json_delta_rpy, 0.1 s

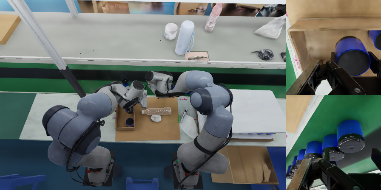R 621 -192 68, 32 -49 -81, 81 58 -2, 77. L 370 119 121, 0 22 -97, -100 -4 -1, 60. Camera -101 7 1218, 47 1 -88, 3 -100 1

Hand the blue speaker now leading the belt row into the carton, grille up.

{"right": {"position": {"x": 1.6, "y": -3.4, "z": -6.2}, "rotation": {"roll": 0.2, "pitch": -0.1, "yaw": 0.1}}, "left": {"position": {"x": -2.3, "y": -0.6, "z": -11.1}, "grip": 0.22}}
